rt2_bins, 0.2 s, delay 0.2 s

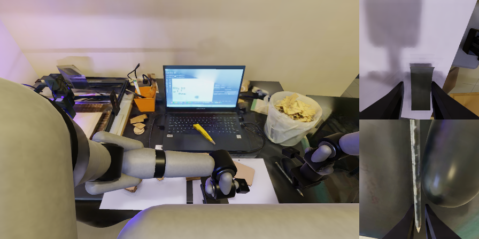R 342 -371 12, -2 0 -100, 29 -96 0, 12. L 289 -47 12, 2 -1 -100, -99 -16 -1, 32. Base. Camera 63 60 653, 70 0 -72, 0 -100 0

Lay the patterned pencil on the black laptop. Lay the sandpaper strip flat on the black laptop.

0 127 129 127 129 128 128 252 128 128 128 128 128 128 205 128 128 128
